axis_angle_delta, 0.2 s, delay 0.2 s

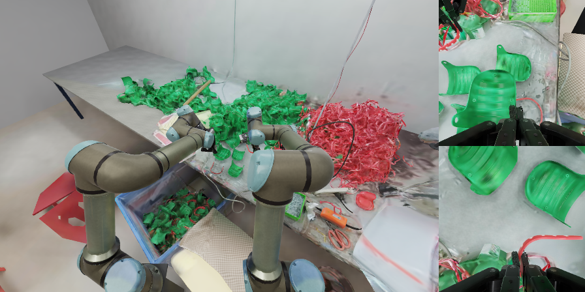R 662 -234 99, 3 -13 -99, 98 19 0, 5. L 622 18 149, -13 -46 -88, -90 43 -10, 2. Camera -89 -36 959, 68 2 -73, 1 -100 -3

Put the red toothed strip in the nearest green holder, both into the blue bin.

right position: -1.6 5.2 2.6; rotation: 0.06 -0.03 1.00 19.4; gripper: 0.0
left position: 0.0 0.0 0.0; gripper: 0.0
